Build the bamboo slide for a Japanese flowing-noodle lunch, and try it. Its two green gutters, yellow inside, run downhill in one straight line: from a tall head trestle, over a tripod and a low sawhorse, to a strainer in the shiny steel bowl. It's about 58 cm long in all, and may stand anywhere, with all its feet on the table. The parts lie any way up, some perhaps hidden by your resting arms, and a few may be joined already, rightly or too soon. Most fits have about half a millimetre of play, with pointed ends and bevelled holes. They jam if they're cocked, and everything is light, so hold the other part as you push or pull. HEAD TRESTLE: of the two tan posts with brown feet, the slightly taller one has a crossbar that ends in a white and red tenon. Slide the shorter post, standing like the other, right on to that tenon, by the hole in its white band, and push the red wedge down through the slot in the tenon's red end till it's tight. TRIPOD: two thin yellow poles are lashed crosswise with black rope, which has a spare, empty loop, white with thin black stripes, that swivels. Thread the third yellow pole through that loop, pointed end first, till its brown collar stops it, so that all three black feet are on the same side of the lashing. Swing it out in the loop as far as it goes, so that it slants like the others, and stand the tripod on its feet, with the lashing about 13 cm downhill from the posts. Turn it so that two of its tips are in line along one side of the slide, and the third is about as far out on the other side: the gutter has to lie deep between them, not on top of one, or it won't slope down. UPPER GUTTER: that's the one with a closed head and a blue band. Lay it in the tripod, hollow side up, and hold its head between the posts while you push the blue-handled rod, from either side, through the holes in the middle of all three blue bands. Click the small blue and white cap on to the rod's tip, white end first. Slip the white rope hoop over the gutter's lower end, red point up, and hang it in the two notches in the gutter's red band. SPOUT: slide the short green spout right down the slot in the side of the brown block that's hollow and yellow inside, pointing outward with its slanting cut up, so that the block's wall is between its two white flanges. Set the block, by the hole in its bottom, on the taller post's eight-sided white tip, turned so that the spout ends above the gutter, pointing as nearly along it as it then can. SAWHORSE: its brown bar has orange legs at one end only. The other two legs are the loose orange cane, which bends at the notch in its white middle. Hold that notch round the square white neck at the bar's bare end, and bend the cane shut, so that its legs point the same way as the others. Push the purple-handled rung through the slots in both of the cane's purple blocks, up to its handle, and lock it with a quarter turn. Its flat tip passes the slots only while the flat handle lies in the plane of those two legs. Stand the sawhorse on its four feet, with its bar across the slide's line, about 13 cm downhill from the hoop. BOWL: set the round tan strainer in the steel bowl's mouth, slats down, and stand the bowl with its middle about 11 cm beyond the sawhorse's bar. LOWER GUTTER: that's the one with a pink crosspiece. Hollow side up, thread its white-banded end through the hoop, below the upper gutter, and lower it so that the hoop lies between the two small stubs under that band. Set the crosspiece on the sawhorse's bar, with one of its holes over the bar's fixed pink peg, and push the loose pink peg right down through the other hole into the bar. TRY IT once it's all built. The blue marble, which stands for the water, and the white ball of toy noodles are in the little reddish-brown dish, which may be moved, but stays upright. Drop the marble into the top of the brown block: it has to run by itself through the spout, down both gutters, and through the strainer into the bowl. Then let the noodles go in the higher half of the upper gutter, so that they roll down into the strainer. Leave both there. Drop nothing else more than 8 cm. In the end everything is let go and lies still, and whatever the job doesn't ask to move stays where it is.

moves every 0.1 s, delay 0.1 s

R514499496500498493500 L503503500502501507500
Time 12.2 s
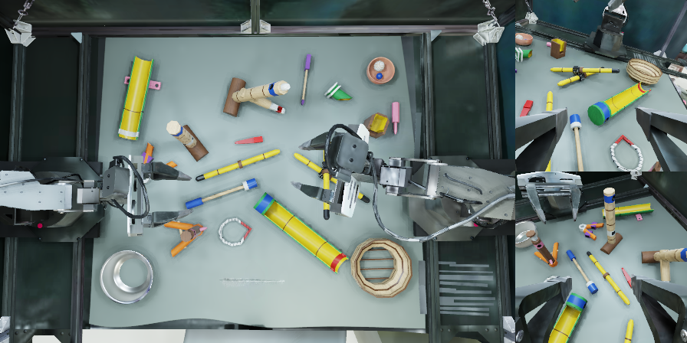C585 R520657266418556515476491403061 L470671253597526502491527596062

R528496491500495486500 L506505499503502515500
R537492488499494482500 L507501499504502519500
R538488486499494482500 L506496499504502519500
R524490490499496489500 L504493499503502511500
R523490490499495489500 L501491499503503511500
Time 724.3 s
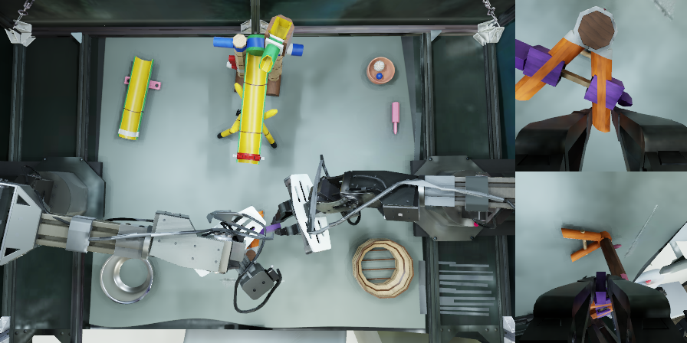C585 R511683235452583470475520595009 L487682234497600502576501565015

R499502505523499507491 L502501501
R499502505516498505491
R499502504509497503491
R499502504504498501491 L502500501
R499502503 L502501501
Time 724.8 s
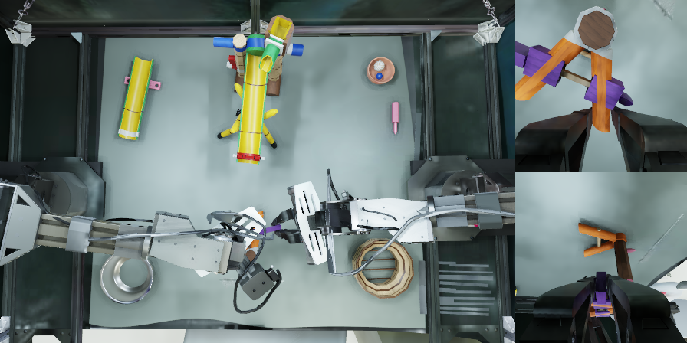C585 R511683235448584485474501597009 L487682234497600502576501565015

R499502503
R499502503
R499502503
R499502503
R499502503
R499502503
R499502503
R499502503
R499502503
R499501502 L501500501
R500501501501500500491 L500500500
R500500501500500500519 L501500500500500500514
R500500501501499500519 L500500500500500500514
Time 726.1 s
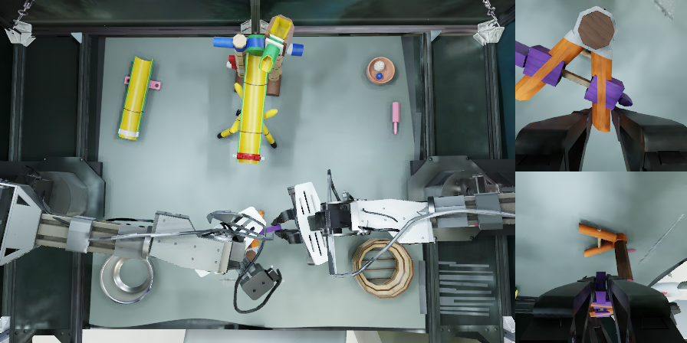C585 R511683235448584485475502597018 L488682234498600503576500565022

R499500502501499501515 L499500500500500500512
R499501502 L498500500
R500501502 L497500500
R500502502 L496500499
R501502502 L495500499
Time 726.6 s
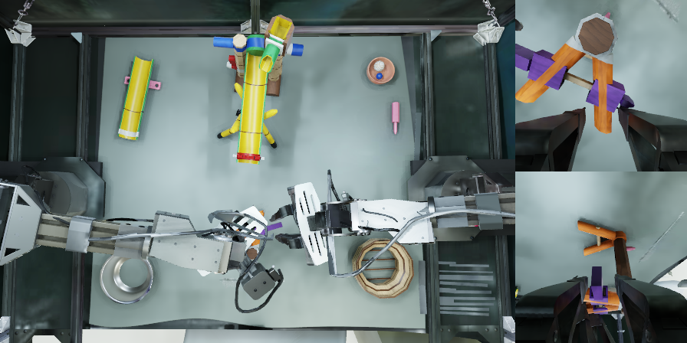C585 R510682235447584485476502597027 L489682234500600503576498565028

R501501502 L495500499
R501502502 L495500499
R501502502 L495500500
R501502502 L495500499
R501502502 L495500499
R501501502 L495500499
R501502502 L495500499
R501502502 L495500499
R501502501 L496500499
R501502501 L497500499
L498500500
hold
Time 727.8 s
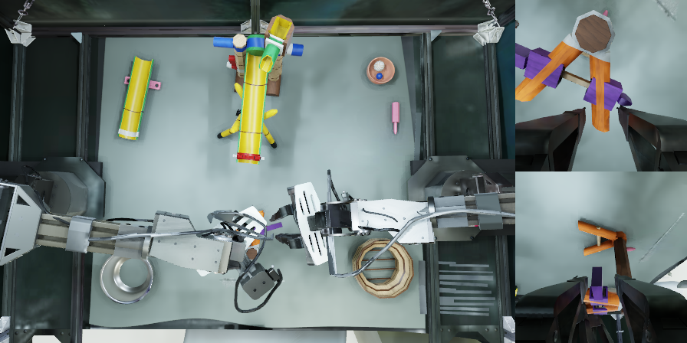C585 R510683235448584486475501597027 L488682234498600503576500565028

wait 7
R506490502 L500489500
R512482503 L500478499
R516473505 L502468499
R517471505 L505464498
R518477503502493500500 L507476495502507498510
R518483500505486499500 L508488494505514498510
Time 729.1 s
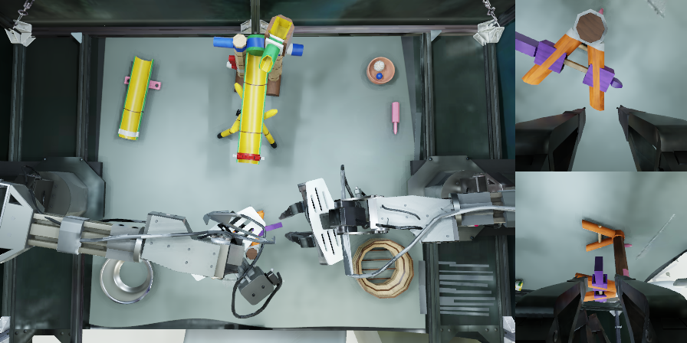C585 R516674237448584485471499596027 L487672235496600504577500564032

R518487499506482499500 L509497492508518498506
R518487498506481499500 L510500488508520498500
R517487498505481500500 L510503487509521499500
R517487498506481500500 L511504488509520500500
R516486498506481500500 L511504488509520499500
